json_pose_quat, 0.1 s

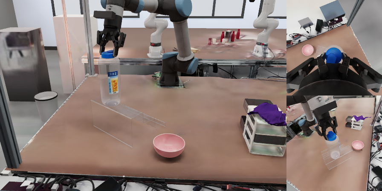R 677 -318 395, 31 -14 -94, -43 -90 0, 58. Camera 1681 -124 632, -92 -4 -40, -4 100 0
{"arm": {"position": [0.677, -0.318, 0.395], "rotation": [0.036, 0.960, -0.218, 0.169], "gripper": 0.058}}

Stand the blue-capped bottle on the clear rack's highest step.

{"arm": {"rotation": [0.035, 0.960, -0.218, 0.169], "gripper": 0.085}}
